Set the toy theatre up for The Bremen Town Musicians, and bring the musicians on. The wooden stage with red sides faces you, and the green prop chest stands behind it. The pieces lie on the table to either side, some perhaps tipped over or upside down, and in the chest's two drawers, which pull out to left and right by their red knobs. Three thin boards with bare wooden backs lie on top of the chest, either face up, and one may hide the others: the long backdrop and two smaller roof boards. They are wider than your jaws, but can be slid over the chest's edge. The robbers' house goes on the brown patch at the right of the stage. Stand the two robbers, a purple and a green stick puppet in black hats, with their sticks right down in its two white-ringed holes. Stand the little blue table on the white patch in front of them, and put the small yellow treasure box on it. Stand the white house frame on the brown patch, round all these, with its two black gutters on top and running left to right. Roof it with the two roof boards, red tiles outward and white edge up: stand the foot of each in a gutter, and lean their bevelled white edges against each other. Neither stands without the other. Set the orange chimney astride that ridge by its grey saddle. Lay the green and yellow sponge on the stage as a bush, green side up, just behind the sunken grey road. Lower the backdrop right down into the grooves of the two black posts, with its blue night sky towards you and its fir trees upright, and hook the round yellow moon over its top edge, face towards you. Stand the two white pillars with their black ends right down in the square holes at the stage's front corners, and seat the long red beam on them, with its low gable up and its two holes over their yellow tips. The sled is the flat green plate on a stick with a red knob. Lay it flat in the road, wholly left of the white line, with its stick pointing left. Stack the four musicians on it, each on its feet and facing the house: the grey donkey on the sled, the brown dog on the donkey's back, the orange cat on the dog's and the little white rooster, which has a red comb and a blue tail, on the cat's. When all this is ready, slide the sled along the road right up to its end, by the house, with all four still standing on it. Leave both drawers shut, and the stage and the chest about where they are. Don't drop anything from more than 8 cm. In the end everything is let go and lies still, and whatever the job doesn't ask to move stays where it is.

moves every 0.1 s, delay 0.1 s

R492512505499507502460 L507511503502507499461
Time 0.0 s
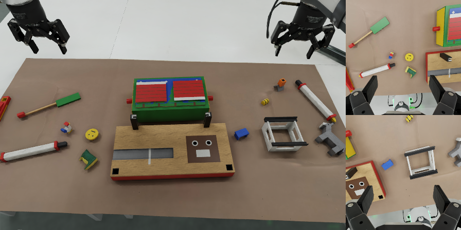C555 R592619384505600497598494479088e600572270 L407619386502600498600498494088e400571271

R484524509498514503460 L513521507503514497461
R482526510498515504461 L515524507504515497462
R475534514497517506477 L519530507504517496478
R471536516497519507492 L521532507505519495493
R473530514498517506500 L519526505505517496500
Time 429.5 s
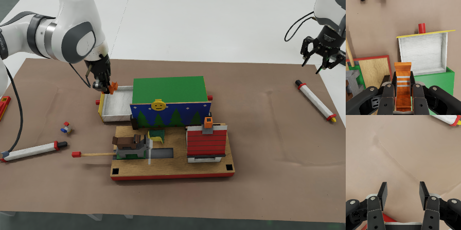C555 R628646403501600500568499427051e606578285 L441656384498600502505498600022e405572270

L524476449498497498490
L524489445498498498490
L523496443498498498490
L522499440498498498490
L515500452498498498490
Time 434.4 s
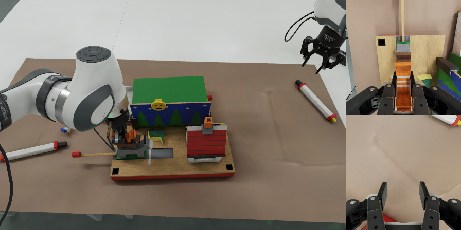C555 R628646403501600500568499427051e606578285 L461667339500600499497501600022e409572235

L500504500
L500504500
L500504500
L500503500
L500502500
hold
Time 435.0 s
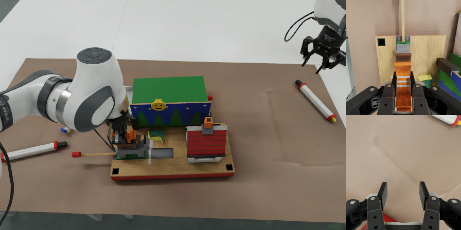C555 R628646403501600500568499427051e606578285 L461668339500600499496501600022e409572235

hold
hold
hold
L499500501501501500522
L499500501501501500522
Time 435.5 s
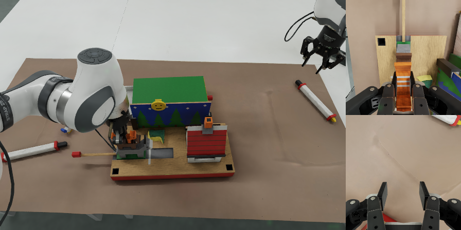C555 R628646403501600500568499427051e606578285 L461668339500600499495501600022e409572235

L499500500500501501522
L499500499500501501513
hold
hold
hold
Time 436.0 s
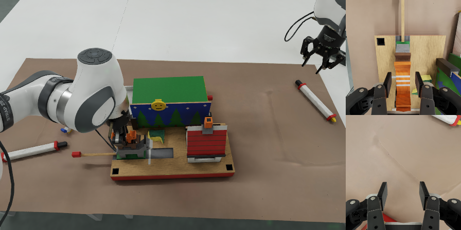C555 R628646403501600500568499427051e606578285 L461668339499600500496500600044e409572235

hold
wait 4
L500493499
L500485499499500499500
L500473499
L500460500
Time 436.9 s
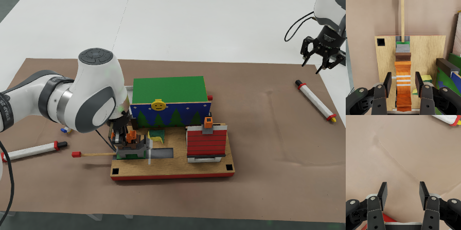C555 R628646403501600500568499427051e606578285 L461667339499600500496500600044e409572235

L500452500
L499448499
L497447498
L496447498
L488467508
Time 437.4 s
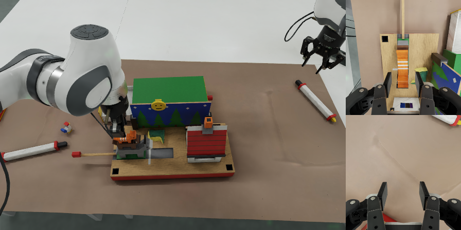C555 R628646403501600500568499427051e606578285 L462653340500600498496502600044e408572235

L479486519
L472504528
L476508525
L477514530
L477517534
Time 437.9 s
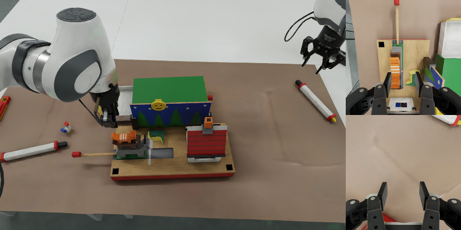C555 R628646403501600500568499427051e606578285 L456649345499600499495501600044e408571237

L474519539
L479515532
L479515533500500499500
L478514535
L475514540
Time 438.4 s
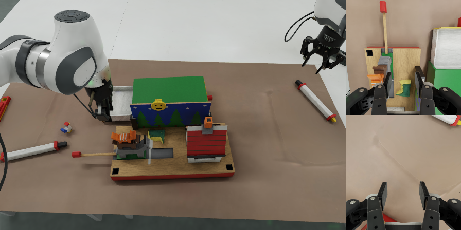C555 R628646403501600500568499427051e606578285 L448657355498600498495501600044e408570245

L480510534
L479511536
L478512538
L475514542
L480510535
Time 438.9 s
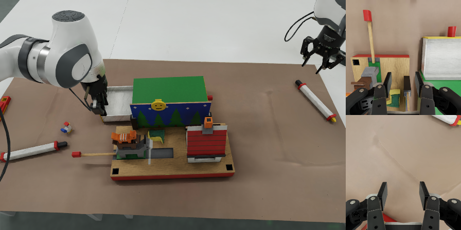C555 R628646403501600500568499427051e606578285 L440662366498600499495501600044e407570254

L478512536
L477512538501500498500
L474514542
L478510535
L477512536
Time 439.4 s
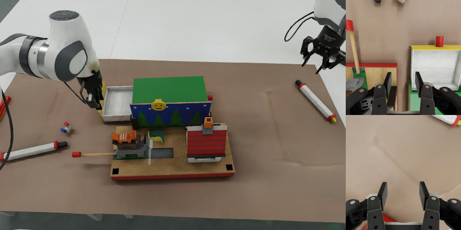C555 R628646403501600500568499427051e606578285 L432668377498600499494501600044e405571265

L476513538
L473514542
L478510535
L477512537
L476513539
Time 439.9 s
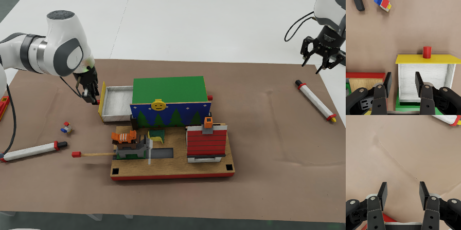C555 R628646403501600500568499427051e606578285 L425675387498600498494501600044e402573276

L473515543
L478511536
L483517531
L488520526
L490522523
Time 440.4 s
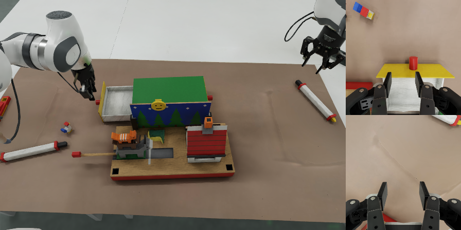C555 R628646403501600500568499427051e606578285 L419681397499600498494502600044e400576286

L491517519
L493514516
L495511513
L496509511
L497507509
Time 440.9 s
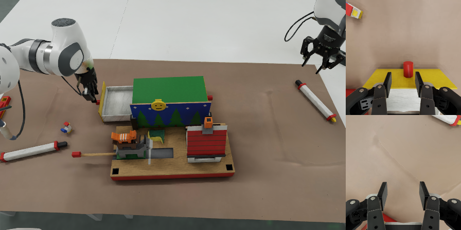C555 R628646403501600500568499427051e606578285 L418689400499600498495502600044e398579291

L497507509
L498507508
L498507507
L499507507
L499505506
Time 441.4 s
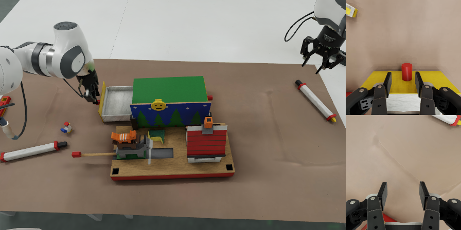C555 R628646403501600500568499427051e606578285 L418692401499600498496502600044e398580293

L498502506
L498500505
L497498505502498499500
L497498505502498500500
L497498505
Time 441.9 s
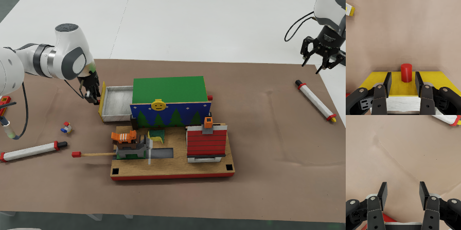C555 R628646403501600500568499427051e606578285 L418694401500600498496502600044e398581294

L497498504
L497498503
L497499501
L498499501
hold
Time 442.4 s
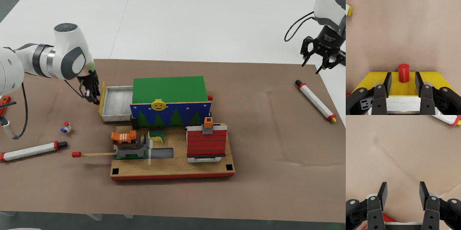C555 R628646403501600500568499427051e606578285 L418693403500600499494501600044e398581294

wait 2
L505499500
L511499501
L516499501
L521499502
L531499503
L539500505
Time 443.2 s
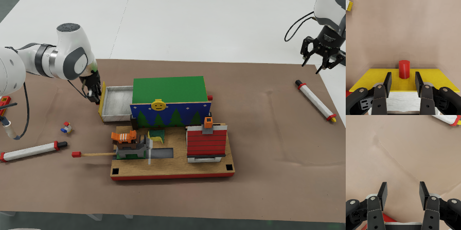C555 R628646403501600500568499427051e606578285 L421693402499600500494500600044e399581294

L546500506
L551501507
L552502507
L549502506
L536502505
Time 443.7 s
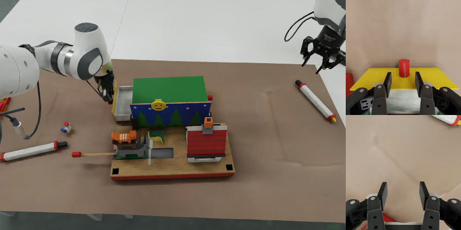C555 R628646403501600500568499427051e606578285 L436693403499600501494499600044e402582296

L531502504
L527502504
L526502503
L525501503
L519501502
